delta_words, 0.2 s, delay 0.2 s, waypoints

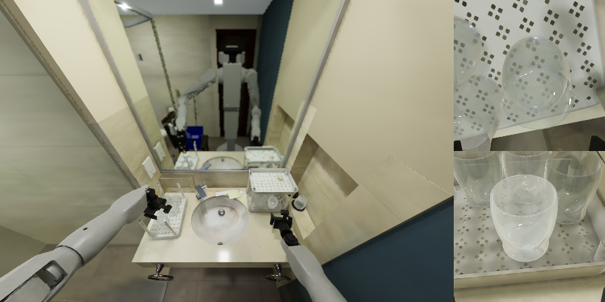R 346 877 418, 9 40 91, 99 1 -10, 84. L -433 801 396, -1 100 0, -24 0 -97, 75. Base. Camera 983, 0 61 79, 100 0 0

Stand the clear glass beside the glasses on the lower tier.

R up 1 tipaway 0 open 1 L left 7 down 14 near 5 tipaway 0 open 1 B500500500
